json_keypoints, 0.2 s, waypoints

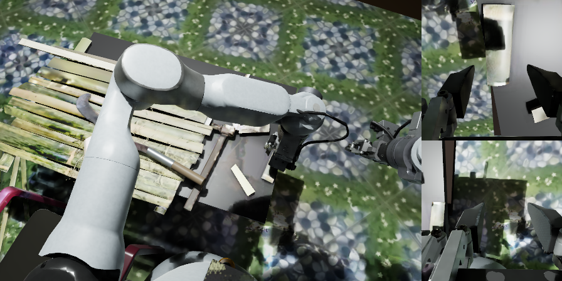R 549 -211 118, 32 22 -92, 8 -98 -20, 46. L 481 -22 33, 0 -1 -100, 4 100 -1, 57. Camera 109 46 914, 36 15 -92, 39 -92 0
{"right": {"points": [510.3, -237.6, 228.1, 546.2, -179.1, 124.2, 551.5, -243.7, 110.8]}, "left": {"points": [480.5, -21.6, 152.7, 482.4, 16.0, 32.5, 479.1, -60.7, 32.9]}}

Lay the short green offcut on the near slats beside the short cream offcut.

{"right": {"points": [510.3, -237.5, 228.1, 546.1, -178.9, 124.1, 551.5, -244.0, 110.7]}, "left": {"points": [481.0, -21.5, 146.1, 482.9, 16.7, 25.9, 479.6, -60.8, 26.3]}}
